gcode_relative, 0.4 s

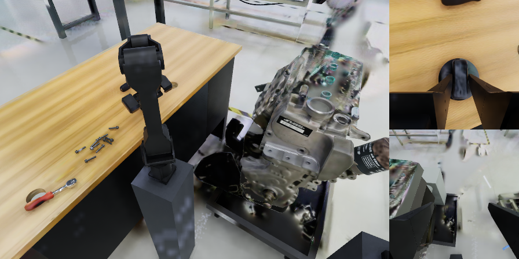R 354 -315 276, 75 -1 -66, -3 -100 -1, 86. L 243 523 30, 28 38 -88, 91 -40 12, 22. Camera -325 40 618, 62 31 -72, 43 -90 -1

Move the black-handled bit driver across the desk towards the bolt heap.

T2 G91 G1 X0.2 Y0.1 Z5.4 A-0.1 B0.2 C0.0 S41.4
